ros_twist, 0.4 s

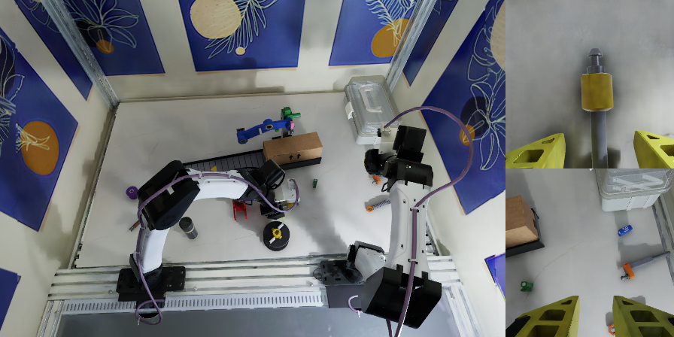R 267 -369 226, 67 -8 -74, -12 -99 0, 21. L 226 -99 16, 5 -49 -87, -99 -10 0, 44. Camera -196 -23 941, 53 1 -85, -3 -100 -3

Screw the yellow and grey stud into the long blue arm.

right_twist: {linear: {x: 0.000, y: 0.000, z: 0.000}, angular: {x: 0.00, y: 0.00, z: 0.00}}
right_gripper: {position: 0.021}
left_twist: {linear: {x: 0.002, y: -0.002, z: -0.001}, angular: {x: 0.00, y: -0.01, z: 0.00}}
left_gripper: {position: 0.000}
